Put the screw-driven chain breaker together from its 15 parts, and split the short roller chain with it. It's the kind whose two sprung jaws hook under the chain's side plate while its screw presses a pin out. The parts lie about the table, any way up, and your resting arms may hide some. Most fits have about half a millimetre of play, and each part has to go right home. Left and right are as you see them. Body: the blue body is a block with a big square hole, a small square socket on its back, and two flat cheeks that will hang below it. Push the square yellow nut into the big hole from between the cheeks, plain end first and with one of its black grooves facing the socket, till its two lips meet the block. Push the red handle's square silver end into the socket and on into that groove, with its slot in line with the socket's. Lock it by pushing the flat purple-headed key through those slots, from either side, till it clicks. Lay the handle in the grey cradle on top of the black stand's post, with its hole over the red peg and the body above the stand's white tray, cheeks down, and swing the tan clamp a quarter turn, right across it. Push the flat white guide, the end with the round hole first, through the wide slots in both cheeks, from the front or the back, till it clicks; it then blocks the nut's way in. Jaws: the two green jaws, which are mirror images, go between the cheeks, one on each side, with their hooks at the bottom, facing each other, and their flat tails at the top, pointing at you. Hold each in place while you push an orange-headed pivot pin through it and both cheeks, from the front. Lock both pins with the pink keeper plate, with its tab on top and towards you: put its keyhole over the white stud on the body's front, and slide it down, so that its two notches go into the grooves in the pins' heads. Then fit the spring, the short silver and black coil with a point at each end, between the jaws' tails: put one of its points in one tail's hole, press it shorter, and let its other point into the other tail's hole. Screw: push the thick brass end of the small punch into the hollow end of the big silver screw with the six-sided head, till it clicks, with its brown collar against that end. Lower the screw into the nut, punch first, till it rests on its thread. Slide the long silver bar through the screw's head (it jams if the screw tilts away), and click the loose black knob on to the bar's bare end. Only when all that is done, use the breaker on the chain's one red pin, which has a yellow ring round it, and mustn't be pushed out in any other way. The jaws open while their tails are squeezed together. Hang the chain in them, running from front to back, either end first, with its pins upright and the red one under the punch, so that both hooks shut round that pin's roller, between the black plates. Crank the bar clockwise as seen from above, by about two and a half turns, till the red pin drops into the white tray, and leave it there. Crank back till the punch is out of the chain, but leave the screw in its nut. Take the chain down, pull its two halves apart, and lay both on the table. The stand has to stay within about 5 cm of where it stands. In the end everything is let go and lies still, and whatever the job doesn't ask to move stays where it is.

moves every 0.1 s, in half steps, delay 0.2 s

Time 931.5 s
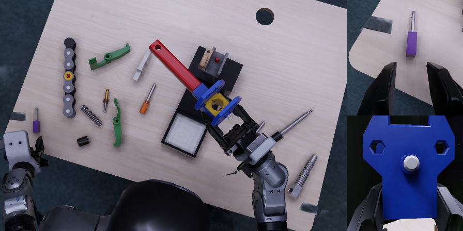C581 R516687286438459567573502569040e545705208 L413763280493571570599499511030e432701214

hold
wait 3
L499510511500506500500
L499518521500510500500
L497522521500512502500
L498520515499510502500
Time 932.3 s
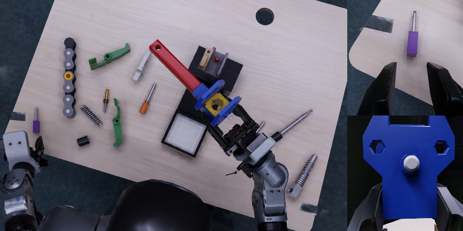C581 R516687286438459567573502569040e545705208 L413763280494570571599498511030e432701215

L497518513499510502500
L499516513499510502500
L501514512499510502500
L500510508499506502500
L500508508500506502500
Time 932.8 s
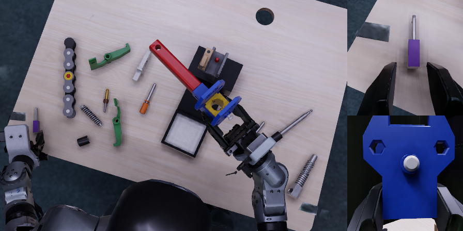C581 R516687286438459567573502569040e545705208 L413767284498570571600498505030e432703221

L501510510500508502500
L501508510500508502500
L500504506499506502500
hold
L503500505500504500469
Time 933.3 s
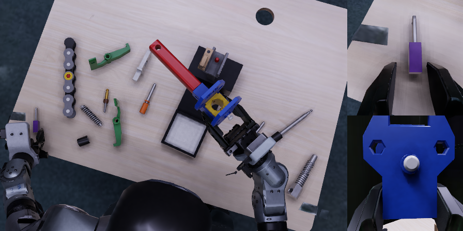C581 R516687286438459567573502569040e545705208 L412769286499570571600498503030e432704225

L503500503500504500469
L503500503500504500483
L503500503500504502489
L503500503500502502489
L501500504499502502489
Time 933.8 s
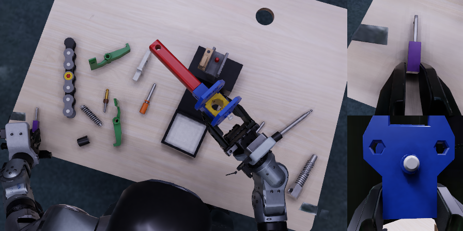C581 R516687286438459567573502569040e545705208 L412769286500570571600498502012e432704225

L503500503
L503500503
hold
hold
hold
hold
